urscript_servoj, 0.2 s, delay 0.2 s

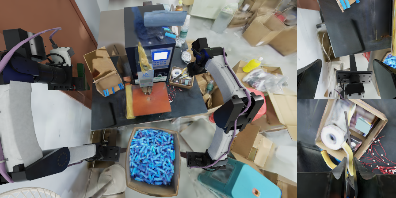R joints 12 125 120 -65 15 87, 493 -203 147, 37 -18 -91, -91 -24 -33, 10. L joints 11 85 110 -87 4 9, 273 346 315, 47 2 -88, 2 -100 -1, 87. Camera 56 10 728, 39 5 -92, 6 -100 -3
servoj([0.2115, 2.1747, 2.0888, -1.1373, 0.2591, 1.5255]) # right
rq_move(225) # right
servoj([0.1884, 1.4846, 1.9253, -1.5236, 0.0744, 0.1528]) # left
rq_move(0) # left

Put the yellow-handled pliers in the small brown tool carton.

servoj([0.1842, 2.4388, 2.2743, -1.2022, 0.3159, 1.8840]) # right
rq_move(255) # right
